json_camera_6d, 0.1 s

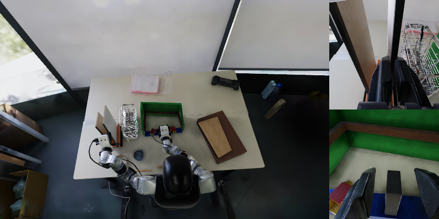R -10 115 1209, -15 -67 73, 99 -16 5, 45. L -317 137 1031, -12 -71 69, 99 -13 4, 6. Camera 1175, -2 -49 -87
{"right": {"position": [-0.010, 0.115, 1.209], "rotation": [-0.083, -0.726, -0.683, 0.985, -0.162, 0.053], "gripper": 0.045}, "left": {"position": [-0.317, 0.137, 1.031], "rotation": [-0.065, -0.691, -0.720, 0.990, -0.133, 0.039], "gripper": 0.006}}

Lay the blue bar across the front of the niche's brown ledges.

{"right": {"position": [-0.021, 0.115, 1.207], "rotation": [-0.082, -0.710, -0.699, 0.986, -0.158, 0.045], "gripper": 0.046}, "left": {"position": [-0.321, 0.137, 1.028], "rotation": [-0.047, -0.694, -0.718, 0.989, -0.132, 0.063], "gripper": 0.000}}
